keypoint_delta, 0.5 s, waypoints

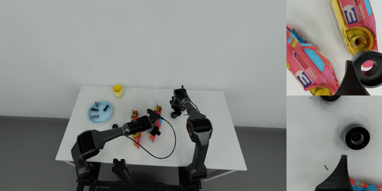R 214 937 518, 2 100 0, 14 -1 -99, 63. L 40 867 363, 17 94 29, 82 3 -57, 46. Camera 1023, -1 82 57, 100 1 0

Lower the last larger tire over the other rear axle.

R501514508514499509514501499 L499500499491500507510500494
